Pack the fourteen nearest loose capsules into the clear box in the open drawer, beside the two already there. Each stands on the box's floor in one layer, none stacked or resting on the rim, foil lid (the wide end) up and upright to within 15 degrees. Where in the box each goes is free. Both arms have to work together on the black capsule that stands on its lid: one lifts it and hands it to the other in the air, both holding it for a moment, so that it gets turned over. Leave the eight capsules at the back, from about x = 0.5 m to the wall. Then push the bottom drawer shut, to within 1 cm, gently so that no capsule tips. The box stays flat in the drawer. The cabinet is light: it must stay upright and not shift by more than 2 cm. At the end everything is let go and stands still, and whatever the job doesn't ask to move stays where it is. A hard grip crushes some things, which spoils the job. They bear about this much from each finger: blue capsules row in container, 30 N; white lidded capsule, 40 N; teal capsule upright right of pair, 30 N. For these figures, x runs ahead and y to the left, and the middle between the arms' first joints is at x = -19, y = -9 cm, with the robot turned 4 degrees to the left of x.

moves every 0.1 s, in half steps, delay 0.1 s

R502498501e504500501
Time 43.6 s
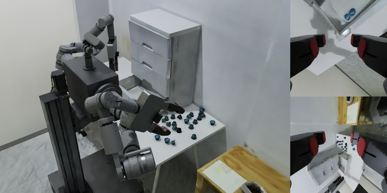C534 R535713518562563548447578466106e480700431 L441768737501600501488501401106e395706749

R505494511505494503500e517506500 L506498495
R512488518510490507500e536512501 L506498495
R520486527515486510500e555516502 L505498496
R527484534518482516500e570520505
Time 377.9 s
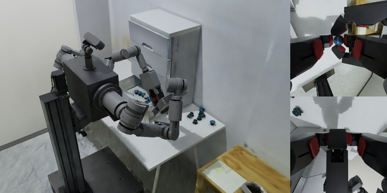C534 R530783632479580555415513449010e536751538 L532781629539582459534446423082e438724704

L502504497501500498493
L501504498500500500493
L502504501500500500493
L501502498500502500493
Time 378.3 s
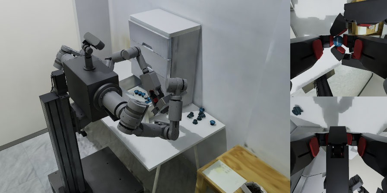C534 R529782633478580556416513448009e536751538 L532783629539582459534446423022e438725704

L501504498500500500493
L502504497500500500493
L502504497500500500495
hold
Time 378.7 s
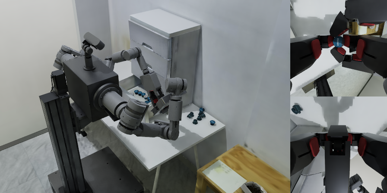C534 R529782633478580556416514448008e536751539 L533784628539583459534446423012e438725704

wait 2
L500500500500500500507
R501500498
R501498498
R501494496500500500540
R503490492500500500540
R504486491500500500540
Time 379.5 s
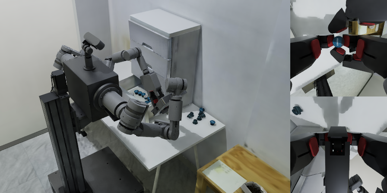C534 R530782631478581555416513448052e537751538 L533784628539583459534446423007e438725703

R503482492502498501540
R503486492500500500540 L497492505
R502490494500500500523 L491482509
R490488486501510513509 L479460522
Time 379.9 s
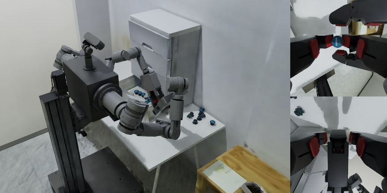C534 R530780630478580555416513448101e538750538 L532782628539582459534446423003e438725704

R479482478501518523500 L470442535
R454496475498536548500 L461444555505498503500
R431514473497552567500 L452454571507496507500
R413528470491558582493 L445478591512494511500
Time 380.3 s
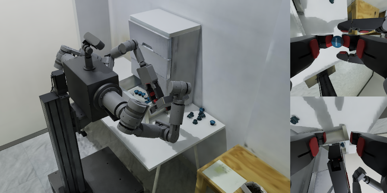C534 R523779625469573561405484472106e531758533 L524771639538584462536449422003e437718710

R405534474488558590495e400590437 L442496606516492516500
R403536475484554594493e390582434 L441506615519490518500
R403536475482550595493 L441508615520490517500
R411532493482542580493 L445520615518490516500
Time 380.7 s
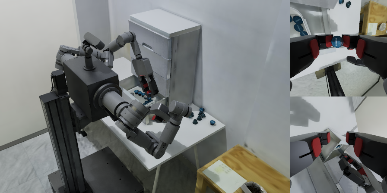C534 R505786619454556569427432507082e514772524 L514771658531591473544462419003e435712716

R419528511484536567493 L448530615517490517500
R434522541493528541493 L452542613517490517500e493508510
R445518564496524519493e404510476 L457550612517492517500e495520504
R452510578500522507493e415502474 L458558610519490518500
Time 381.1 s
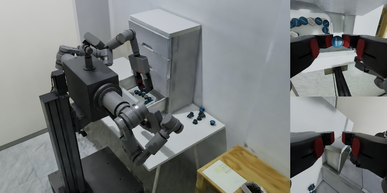C534 R490792624452544576464411528050e489779519 L503778682520597488554478418003e432711721

R455512581500520503493 L460558609517490517500
R458512583500520500493 L463560604516492516500
R458510583500520500493e417486490 L467562594515492513500e492532501
R462510578502516501493e439486479 L478564565511494508500e495546494
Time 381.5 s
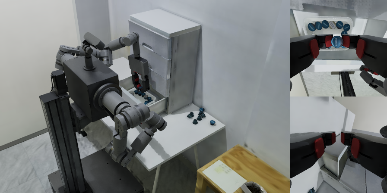C534 R479794643465543583470411534037e469778518 L494791707508600502561497421003e430715723

R463514572502514501493 L487568540507496507500
R469514568500512500496 L496552517
R468510566500510500493e476490500 L500532507
R474508560500510500496e496498492 L500514500
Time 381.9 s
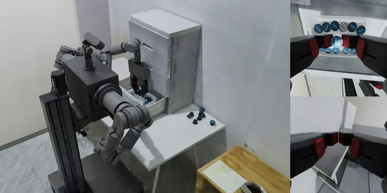C534 R472797658472543586473410535003e458775517 L492802712504600505563501422003e428721722

R478508555501508498500 L500504500e500518493
R485508538 Le501516491
R490502525502502501507e516506494
R497498510e523508489
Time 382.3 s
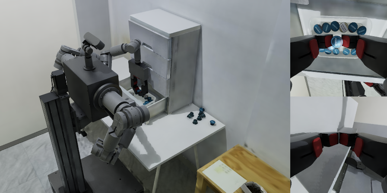C534 R468799666475543587475410537001e457774517 L492803713504600505563502422003e429723721

R502498504
hold
hold
hold
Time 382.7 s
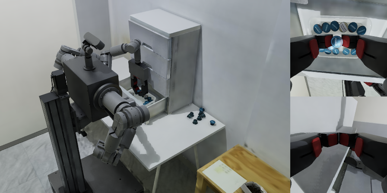C534 R468799666475542587475410536001e459775516 L492803713504600505563502422003e429723721

hold
L501506498
L501510498
L501522498
L504530498
L504532498
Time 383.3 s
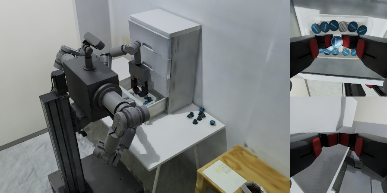C534 R468799666475542587475410536001e459775516 L493806712505600505563501422003e428725721

L503532500
L502528501
L502524501
L500516500500500500514
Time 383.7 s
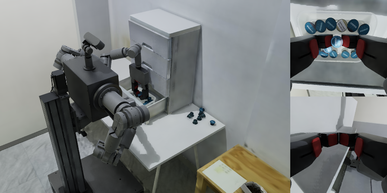C534 R468799666475542587475410536001e459775516 L494811711505600505562501422003e428728720

L500510500500500500506e496516495
L500504500500500500504
L500500500500500500494
L500500500500500500520
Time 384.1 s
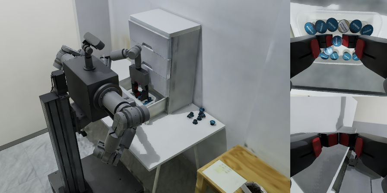C534 R468799666475542587475410536001e459775516 L493813713504600506563502422012e427730719

L500500500501500498517
L500498500501500498513
L500500500500500500520
L500494500500500500514
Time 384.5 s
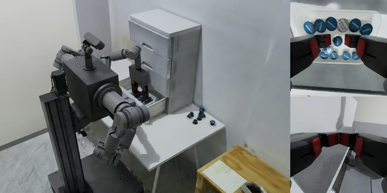C534 R468799666475542587475410536001e459775516 L493813712505600505563501422040e427730719

L500492500500500500519
L498482499500500500505
L498470499500500500511
L497450498500500500505
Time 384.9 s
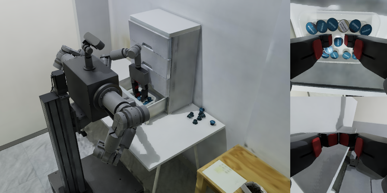C534 R468799666475542587475410536001e459775516 L493810712504600506563502422059e428727719

L498436496
L498416496500500500510
L496404495500500500506
L493396493505504493506
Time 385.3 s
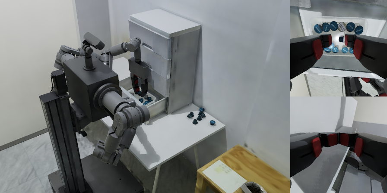C534 R468799666475542587475410536001e459775516 L492794711504600505563501422038e431719719

L487394491507508490526
L485402487508510489526
L483412486510510485540
L484436488511510488523
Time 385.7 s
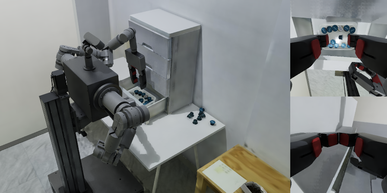C534 R468799666475542587475410536001e459775516 L489773709513599511558501418094e432711720

L484454491509508491514e494472515
L492474494505504493506e489472522
L497488498
L499496502
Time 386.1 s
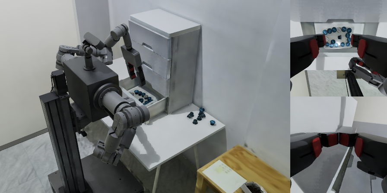C534 R468799666475542587475410536001e459775516 L488767706518597513554501416106e432708721

hold
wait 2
L500506503502502501500
L499514504502502504500
L501534508503502510500
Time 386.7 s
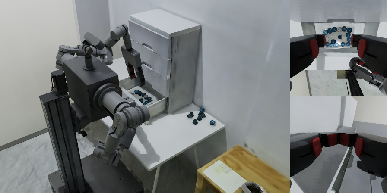C534 R468799666475542587475410536001e459775516 L488767706518597514554502416106e432708721

L501550513505502513500
L501562516508504516500
L503570517509506519500
L504570518507504517500
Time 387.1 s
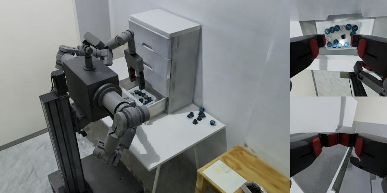C534 R468799666475542587475410536001e459775516 L488780711506598519551513415106e433710719

L504568515506504516500
L504562512505504513500
L504556508504502508500e511538471
L504546505e505546476
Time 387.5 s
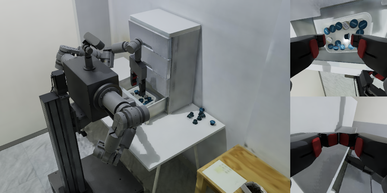C534 R468799666475542587475410536001e459775516 L489793713498597523547521414106e435713715

L502540501
L502526501
L500514500
L500506500
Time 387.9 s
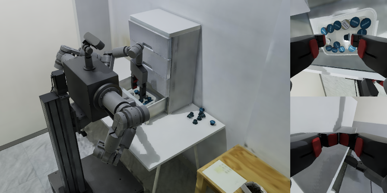C534 R468799666475542587475410536001e459775516 L489799713497597523547521414106e435719712

Le501510491
Le501508491
hold
hold
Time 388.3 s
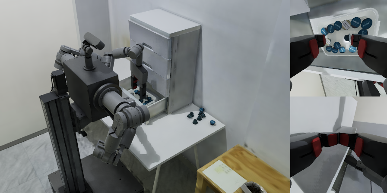C534 R468799666475542587475410536001e459775516 L489799714497597523547522415106e435720712

hold
L500502500
L500504500
L500510500
L500516500
L500520500
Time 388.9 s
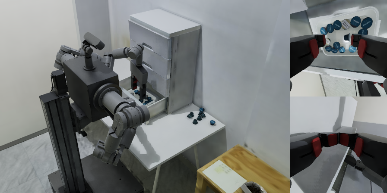C534 R468799666475542587475410536001e459775516 L489801713497597523547521414106e435722712

L501522498
L501520498e500520490
L500518500e498520489
L500514500
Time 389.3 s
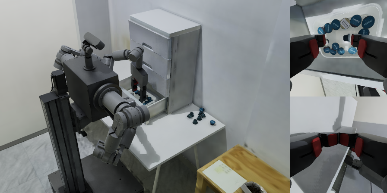C534 R468799666475542587475410536001e459775516 L489805714497597523547522415106e435724711

L500508500
L501506498500500500495
L501506498500500500495
L501506498500500500495
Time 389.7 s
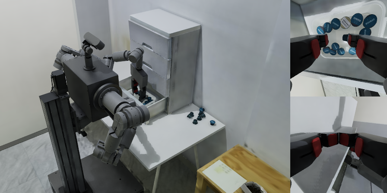C534 R468799666475542587475410536001e459775516 L489807713497597523547521415105e434726711

L501508498500500500495
L503508500500500500495
L503508500500500500495
L502506497500500500495e501508491
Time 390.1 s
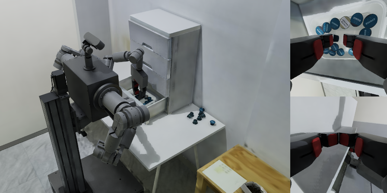C534 R468799666475542587475410536001e459775516 L489808713497597523547522415088e434726710

L505510489500502500495e502510487
L503508492500502500495
L502506497500500500495
L502506497500500500495
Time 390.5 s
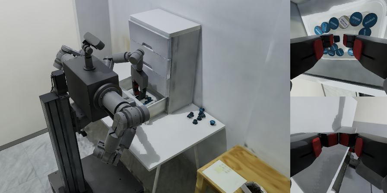C534 R468799666475542587475410536001e459775516 L490809713497597523547522415041e434727709

L503506495500500500495
L503506495500500500495
L503506495500500500495
L503506495500500500495
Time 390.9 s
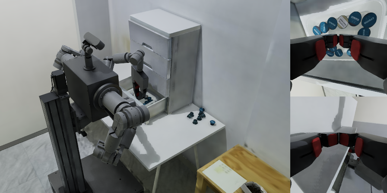C534 R468799666475542587475410536001e459775516 L490810712497597523547522414038e435728708

L502506497500500500495
L500500500500500500496
L500500500500500500495
L500502500500500500496
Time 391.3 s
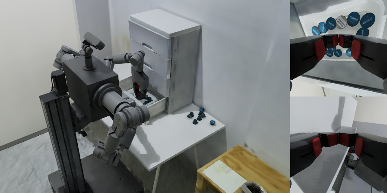C534 R468799666475542587475410536001e459775516 L491810711498597523547521414002e435728708

hold
hold
L500500500500500500508
hold
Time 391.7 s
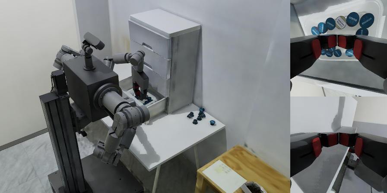C534 R468799666475542587475410536001e459775516 L491810711497597523547521414001e435728708

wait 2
L500496500
L498492499
L498484499
L498478499
L498462499
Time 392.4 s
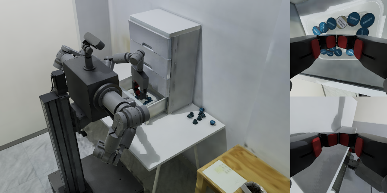C534 R468799666475542587475410536001e459775516 L490808711497597523547522414001e436726708

L497448498
L495432497500500497500
L493422495497498493500
L495418494495496489540
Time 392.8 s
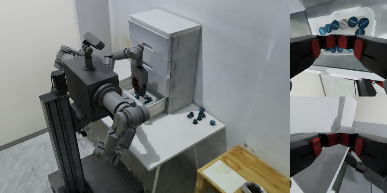C534 R468799666475542587475410536001e459775516 L489795710499597522548520415001e436721710

L493418493493496485540e489468536
L491420491493496483540e483466544
L489420492493496483540
L490426493492496484540
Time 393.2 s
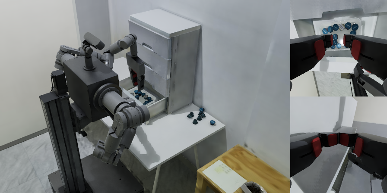C534 R468799666475542587475410536001e459775516 L488778708510598517552509415083e435715715

L492432494493496485525e484464533
L495452497495498489510e483462534
L496470499497500493500
L497486498
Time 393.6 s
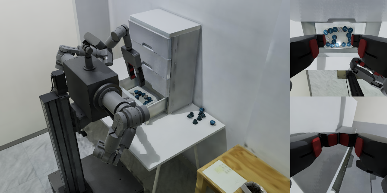C534 R468799666475542587475410536001e459775516 L487768707518597514554502416106e432710720

L498496499
hold
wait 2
L494498508494500498500
L487498518489500495500
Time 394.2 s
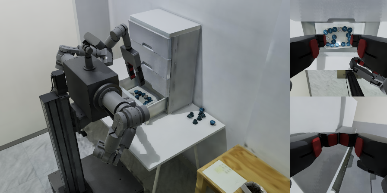C534 R468799666475542587475410536001e459775516 L487767707518597513554501416106e430710722

L471498541478500487500
L458498559467502481500e384536604
L449496572461500479500e351538610
L446494577456500479500
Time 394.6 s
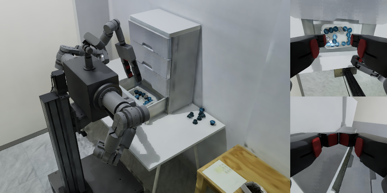C534 R468799666475542587475410536001e459775516 L479766718530595490552475418106e412718737

L448496573458502480500
L451496566462502481500
L466496544473500486500e418516523
L479498529483500493500e446502513
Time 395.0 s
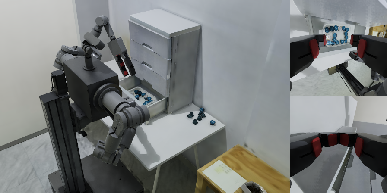C534 R468799666475542587475410536001e459775516 L469765732542585467547449428106e390724747

L491500513492500497500
hold
hold
hold
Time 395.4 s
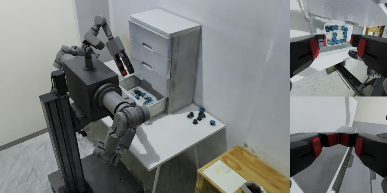C534 R468799666475542587475410536001e459775516 L469765732543583463545445429106e385725748

hold
R502504504500500500490
R503508510
R505516523
R508520533e556514501
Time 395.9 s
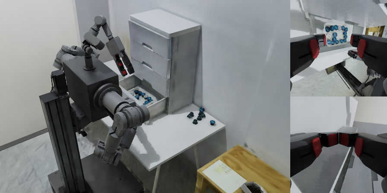C534 R468801668475543587475410537001e462775517 L469765732543583463545445429106e385725748

R511518533e571518497
R515514528
R517508522
R516502516e550506501
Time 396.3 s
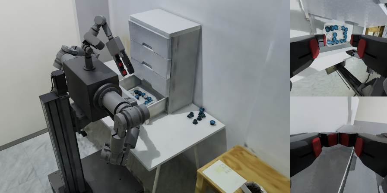C534 R471805674475543587474411537001e471777518 L469765732543583463545445429106e385725748

R518500513e560508496
R521502512
R522500513
R523498516
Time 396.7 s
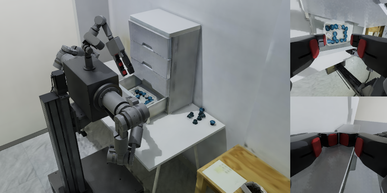C534 R474804677475542587475410536001e480778519 L469765732543583463545445429106e385725748

R528496520e557498509
R531496522e567498509
R535496523
R539496525
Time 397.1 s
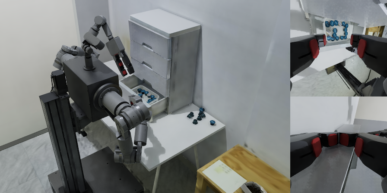C534 R480803682475542587475410536001e489777523 L469765732543583463545445429106e385725748

R539496528
R541496529
R541494529e557486521
R541494529e560482518
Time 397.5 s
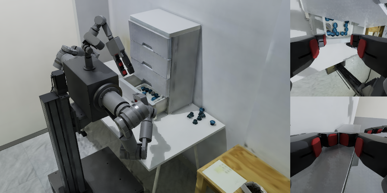C534 R488803687475542587475410536001e497775528 L469765732543583463545445429106e385725748

R542494527
R541494529
R541496529
R541494529
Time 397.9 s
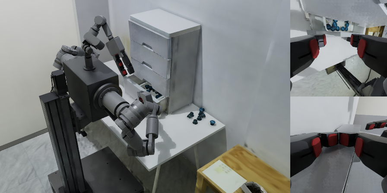C534 R496802693475542587474410536001e507772532 L469765732543583463545445429106e385725748

R539494528
R538494527e543474518
R533496523e541476515
R532496520
